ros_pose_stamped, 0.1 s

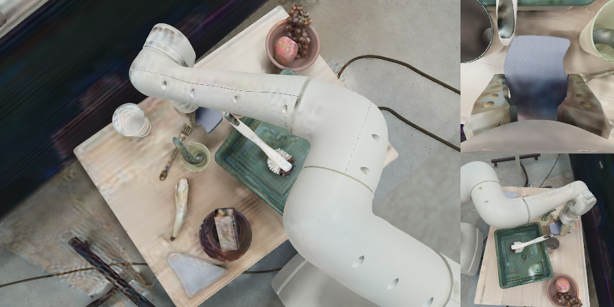R 737 -14 96, -22 -5 -97, -21 98 0, 73. Camera 535 35 888, 8 -5 -100, -63 -78 -1
pose: {position: {x: 0.7371, y: -0.0143, z: 0.0958}, orientation: {x: 0.102, y: -0.988, z: 0.012, w: 0.115}}
gripper: {position: 0.0728}

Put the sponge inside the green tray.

pose: {position: {x: 0.7429, y: -0.0138, z: 0.1115}, orientation: {x: 0.119, y: -0.987, z: 0.012, w: 0.109}}
gripper: {position: 0.0323}
